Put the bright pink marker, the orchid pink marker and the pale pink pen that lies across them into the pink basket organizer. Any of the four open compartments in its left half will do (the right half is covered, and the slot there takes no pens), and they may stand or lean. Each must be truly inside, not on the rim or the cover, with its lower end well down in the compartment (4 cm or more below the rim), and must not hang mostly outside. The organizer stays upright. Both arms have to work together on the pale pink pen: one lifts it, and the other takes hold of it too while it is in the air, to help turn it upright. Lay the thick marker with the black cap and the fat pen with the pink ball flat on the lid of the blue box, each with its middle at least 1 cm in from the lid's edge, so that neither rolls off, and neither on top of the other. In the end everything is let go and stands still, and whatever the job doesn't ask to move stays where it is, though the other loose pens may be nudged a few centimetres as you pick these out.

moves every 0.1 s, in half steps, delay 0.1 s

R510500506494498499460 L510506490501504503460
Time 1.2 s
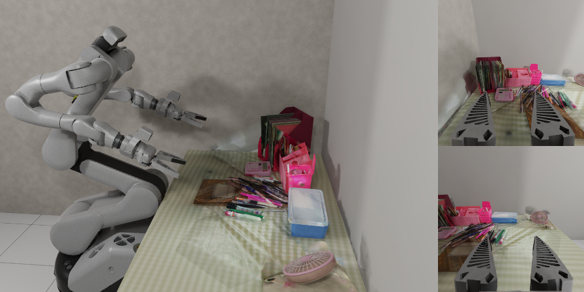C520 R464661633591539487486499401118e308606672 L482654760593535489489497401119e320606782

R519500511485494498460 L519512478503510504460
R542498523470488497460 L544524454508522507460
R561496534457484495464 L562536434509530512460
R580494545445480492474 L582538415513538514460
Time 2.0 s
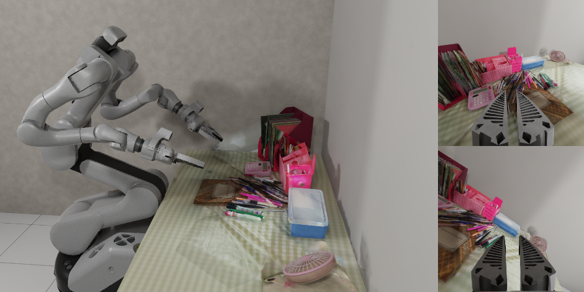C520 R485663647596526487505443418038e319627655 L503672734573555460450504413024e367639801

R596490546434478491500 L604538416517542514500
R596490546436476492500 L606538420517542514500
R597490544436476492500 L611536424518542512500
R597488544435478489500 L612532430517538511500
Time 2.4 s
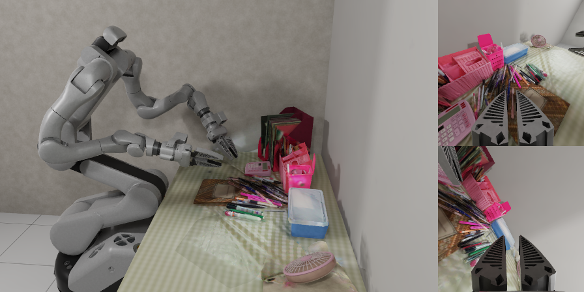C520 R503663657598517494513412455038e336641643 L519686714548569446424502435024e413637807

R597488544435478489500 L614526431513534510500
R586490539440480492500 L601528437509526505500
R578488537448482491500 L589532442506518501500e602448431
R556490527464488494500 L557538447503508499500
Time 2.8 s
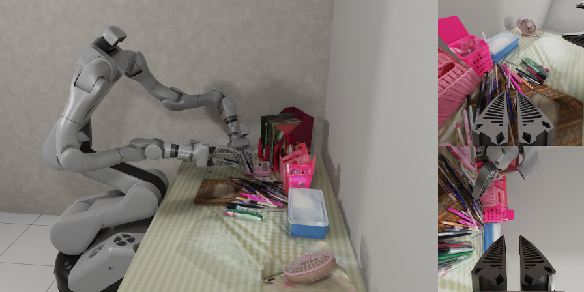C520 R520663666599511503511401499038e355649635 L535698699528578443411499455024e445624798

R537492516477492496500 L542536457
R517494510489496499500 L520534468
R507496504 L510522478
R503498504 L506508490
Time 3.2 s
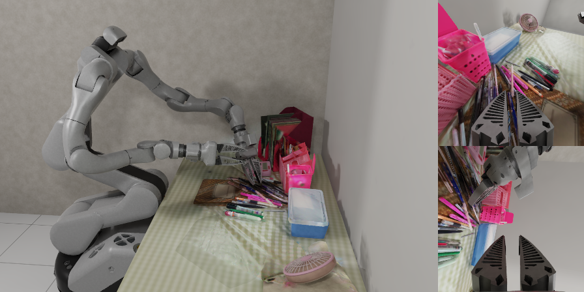C520 R526662668599510506509401513038e362651632 L541706692527578443410500456024e453622789

R501498503 L505502496
L505500498
hold
hold
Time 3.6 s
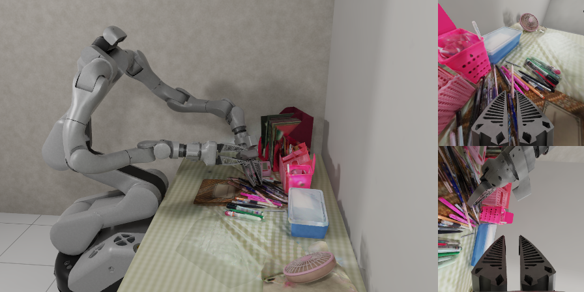C520 R527662668599510506509401513038e363651632 L542706691527578443410500456024e453622787

hold
L501504494
L501510489500502500500
L502518480
L505522475500504500500
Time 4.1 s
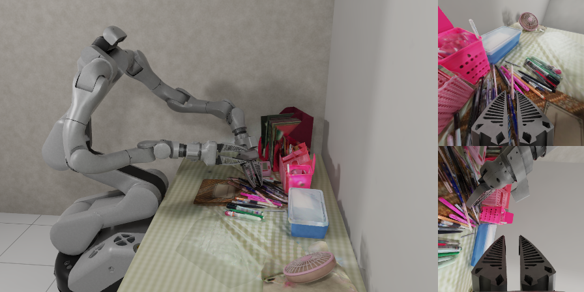C520 R527662669599510506509401513038e363651632 L542708690527578443410500457024e454622786

L504522477
L504516484
L503514490
L503512495
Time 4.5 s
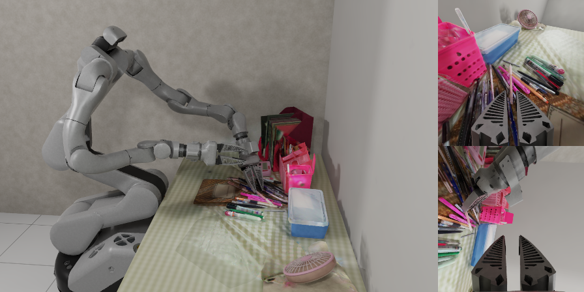C520 R527662669599510506509401514038e363651632 L543712686526578443409500459024e455622782

L502506497
L501504498
hold
hold
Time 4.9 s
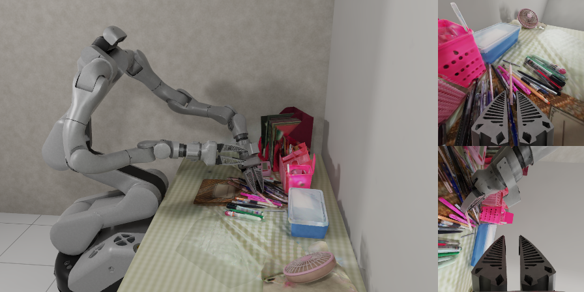C520 R527662669599510506509401513038e363651632 L543714685526578443409500459024e455622781

hold
hold
L500500500500500500476
L500500500500500500476
L500500500500500500493
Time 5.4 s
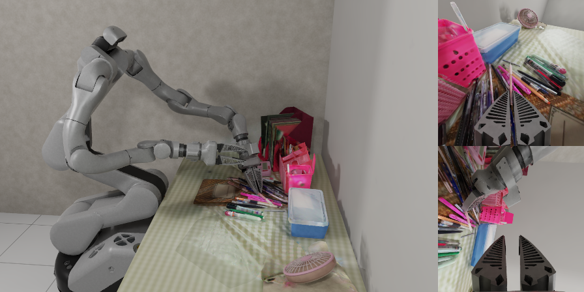C520 R527662669599510506509401513038e363651632 L543714685526578443409500459007e455622781

L500500500500500500493
L500500500500500500493
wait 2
L500496500
L500490500
L501472503
L499458506
L498430515497498498493
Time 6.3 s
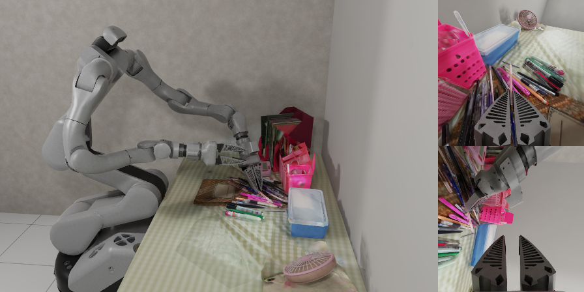C520 R527662669599510506509401513038e363651632 L543710685527578443409501459007e455622783

L497412521
R505498503 L491400532496498500493
R512498507 L494386536494498499493
R530494517 L492382539494500499493
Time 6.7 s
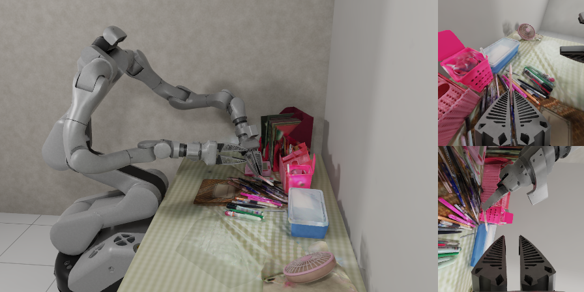C520 R527662669599510507509401514038e364651633 L543691690529575441409501458007e454619790

R546490523498500499500 L491382541494500499493
R567484532 L496392537
R580482537 L494406531497498498493
R583480532498500499500 L496432520
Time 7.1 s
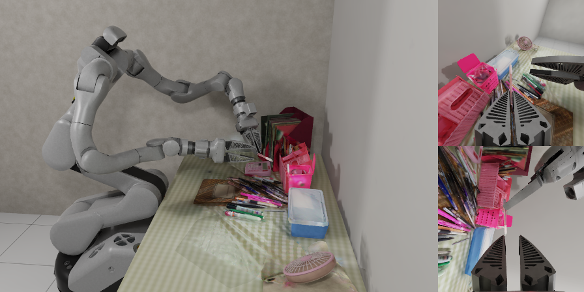C520 R537661675599510507509402515038e373653638 L542668697530573438410501457007e453613799

R578484525 L495460513
R565490515 L494480506
R552496509 L496490503
R537500504 L496498500
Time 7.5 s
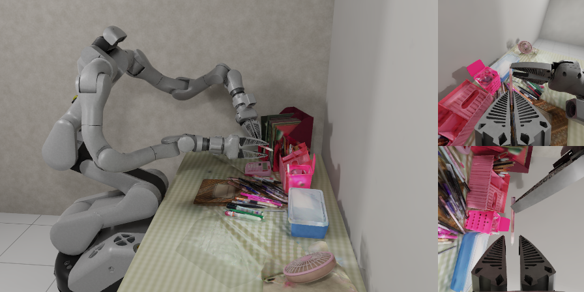C520 R551659679599510506509402516038e386654644 L542660699531572438410502457007e453610801

R523498504 L496498500
R511500501 L496498500
R504500500
hold
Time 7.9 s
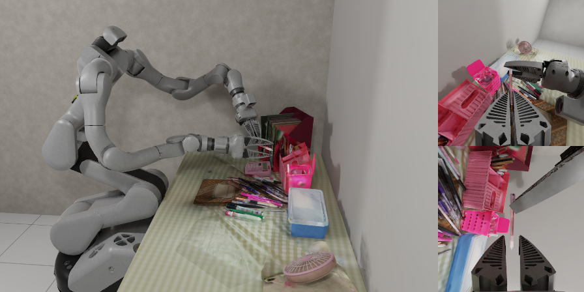C520 R555659680599510507509402516038e390654645 L542660699531572438410501457007e453610801

hold
hold
hold
hold
R501500498500500500461
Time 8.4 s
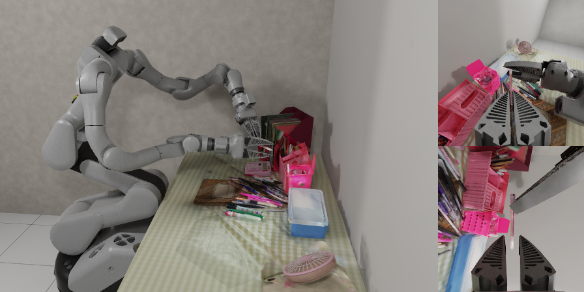C520 R555659680599510507509402516038e390654645 L542660699531572438410501457007e453610801

R501500498500500500461
R501500498500500500481
R501500498500500500492
R501500498500500500492
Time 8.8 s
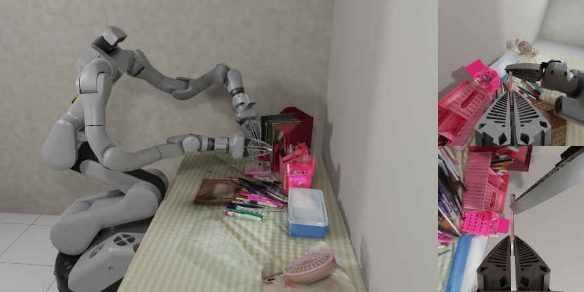C520 R555659680599510507509402516008e390654645 L542660699531572438410501457007e453610801

R501500498500500500492
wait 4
L500500500500500500517
L500500500500500500517
L500500500500500500514
hold
hold
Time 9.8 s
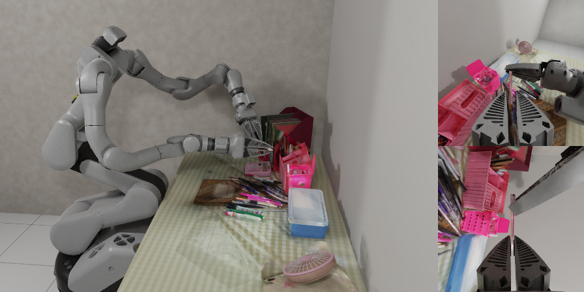C520 R555659680599510507509402516008e390654645 L542660699531572438410501457023e453610801

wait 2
R499504502506500501492 L501500498497500498500
R499510502511500504492
R497524501524500511492 L498506499490500497500
R494536506534500517492 L501502498483500493500
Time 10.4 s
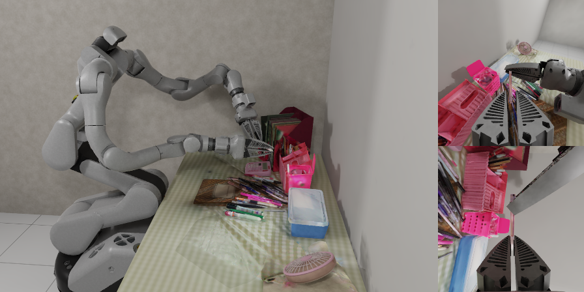C520 R556660679599512507511401509008e390654646 L542660699531570436410501457023e452612802

R491546511545500523492 L498512499482500492500
R490554517552498526492 L495514497480500491500
R487552523554498526492 L495514497478500490500
R484550528554498526492 L493516496478502490500
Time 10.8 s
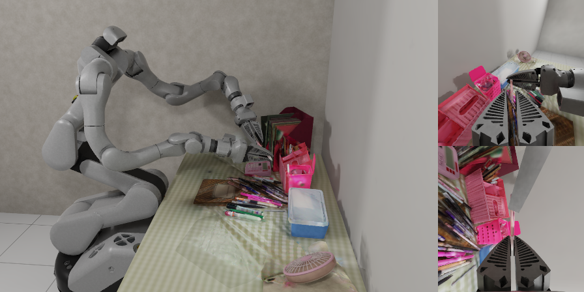C520 R555669681596524513526407476008e390654650 L543659699536558427410501457023e443619805

R482548533554498526492 L495514497477502492500
R482546536553498527492 L497512498477500492500
R479544541555498528492 L497512498480500491500
R478536543554500526492 L497512498482500492500
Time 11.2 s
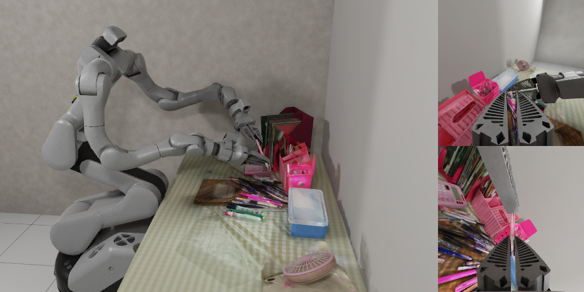C520 R552677686590534526543430442008e390654656 L543661698539544419409501457023e435627806

R479530541549500523492 L498506499487498495500
R480528537543498522492 L497504501492498498500
R484522525530500517492
R489516517517500510492 L503500504
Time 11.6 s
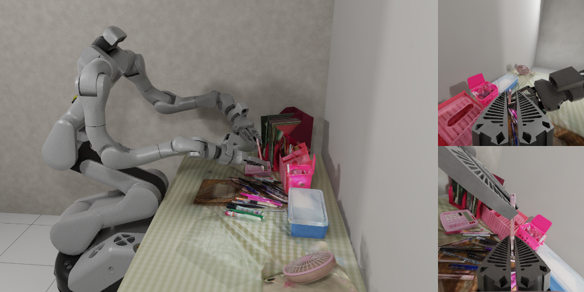C520 R549681694585537538551460424008e392653662 L542662697540536416410500457023e431630806

R491510511509500505492 L503498504
R494508503 L503498504
R494506503
R496506503
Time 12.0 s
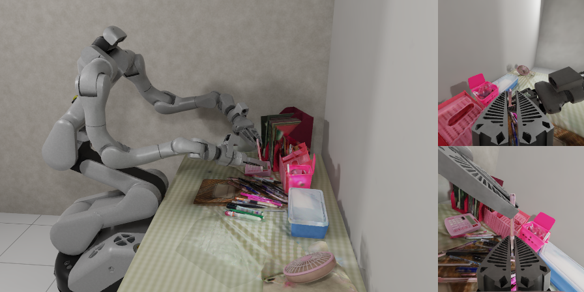C520 R549682695584537540552465422008e392653664 L542662698540536416410500457023e431630806

R496506503
R496504503
R496504503
hold
hold
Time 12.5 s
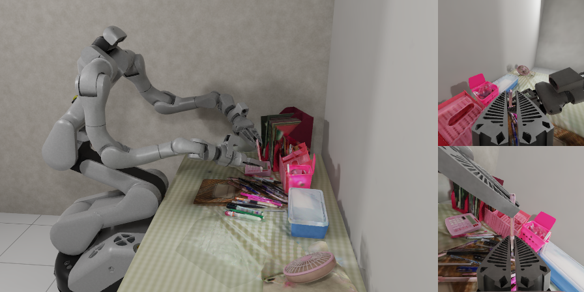C520 R548683695584537540552466422008e392653664 L542662698540536416410500457023e430630806

hold
hold
L500500500500500500477
L500500500500500500477
L500500500500500500493
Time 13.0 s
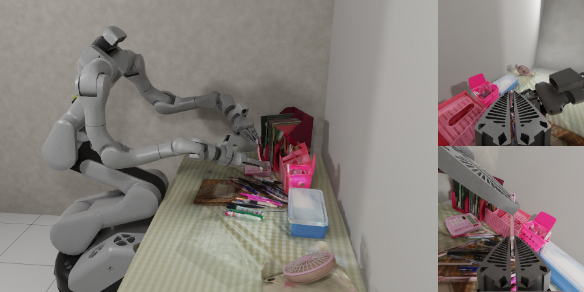C520 R548683695584537540552466422008e392653664 L542662698541536416410500457008e431630806

L500500500500500500493
L500500500500500500493
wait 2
R498500503505500503492 L500500500503500502493
R496502507509500505492 L500500500509500505493
R494504515520500509492 L500502500520502509493
R490504522529500514492 L500502500530502512493
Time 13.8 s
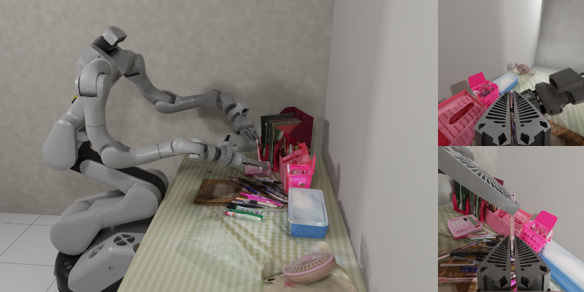C520 R547684696583537542553472420008e392653665 L542662698539540417410500457008e433628806

R489502528531500515492 L501500503533500514493
R490498531532500513492 L502498505533500514493
R494494524525500509492 L503494506526500510493
R497492517518500505492 L504492505517500507493
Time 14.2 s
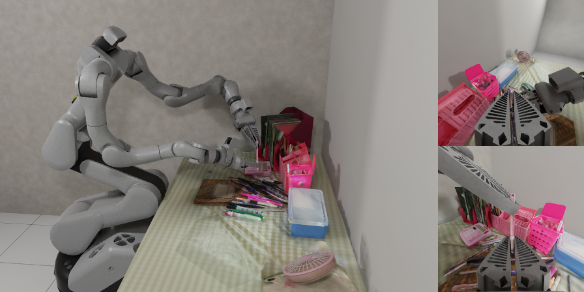C520 R545685701579536549555494416008e393652668 L542663698534561428409500457008e444620804

R500496509508498502492 L503496504508500502493
R500498504e503502490 L503498504
hold
hold
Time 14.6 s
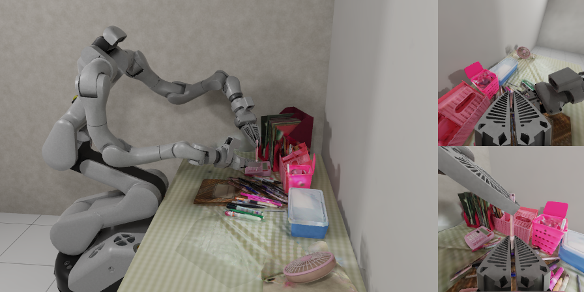C520 R544684703578535552555500417008e394651669 L542663698532565431409500458008e448616803

L503498502
R503498502 L503498502
hold
hold
